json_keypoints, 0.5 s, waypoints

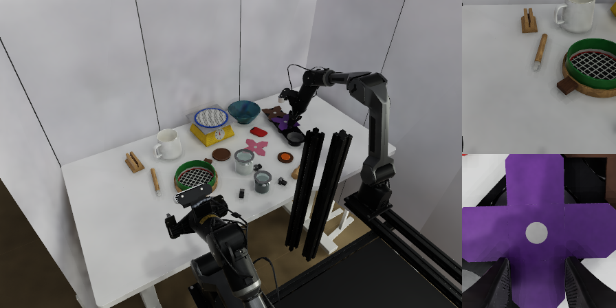R 427 -312 55, 21 15 -97, 57 -82 0, 34. L 110 308 205, 87 -2 -48, -2 -100 0, 100. Camera -393 497 848, 64 -40 -66, -53 -85 0
{"right": {"points": [401.4, -329.1, 171.3, 411.3, -289.3, 55.2, 442.6, -333.9, 55.4]}, "left": {"points": [5.2, 310.7, 262.7, 108.8, 248.3, 204.8, 111.5, 368.0, 204.4]}}

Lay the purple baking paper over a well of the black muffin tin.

{"right": {"points": [401.4, -327.7, 164.6, 413.0, -288.2, 49.0, 442.2, -330.6, 48.9]}, "left": {"points": [5.2, 310.7, 262.8, 108.8, 248.2, 204.9, 111.5, 368.0, 204.5]}}
